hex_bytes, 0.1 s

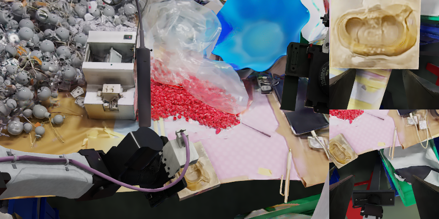R 247 505 302, 9 88 46, 99 -1 -17, 87. L 9 794 282, 68 69 25, 35 0 -94, 70. Camera 813, 0 86 51, 100 0 0

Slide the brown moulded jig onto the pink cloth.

80080080080080080000083380383680780480932D
